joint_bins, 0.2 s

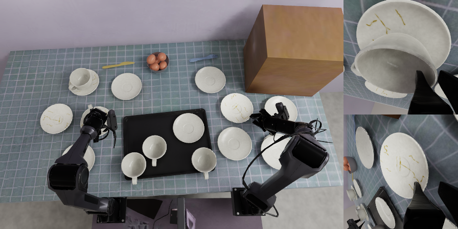R joints -40 108 -49 66 55 -43, 336 -375 56, 52 48 -71, -52 -48 -71, 31. L joints -8 96 -61 35 58 56, 329 364 62, 11 41 -91, -98 -12 -18, 29. Camera -7 5 1033, 37 0 -93, -5 -100 -2

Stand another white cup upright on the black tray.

128 128 128 128 128 128 82 128 129 127 127 129 129 0
